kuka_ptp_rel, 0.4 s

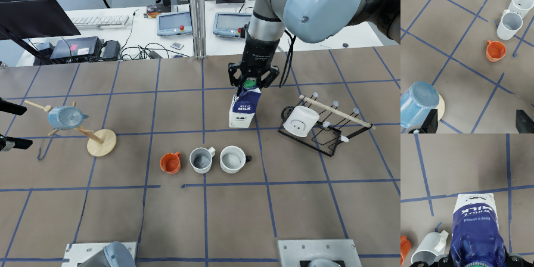R joints 97 -72 77 -87 -85 13, 555 -144 265, -17 6 -98, -11 -99 -5, 45. L joints -57 -68 -100 -103 70 93, 385 356 403, 17 -29 -94, -86 -51 0, 87. Camera 224 -15 697, 41 4 -91, -2 -100 -5

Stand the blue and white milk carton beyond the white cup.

R: PTP_REL {A1 7.87, A2 2.97, A3 2.22, A4 -6.01, A5 1.03, A6 7.85}
R: GRIP(5.1)
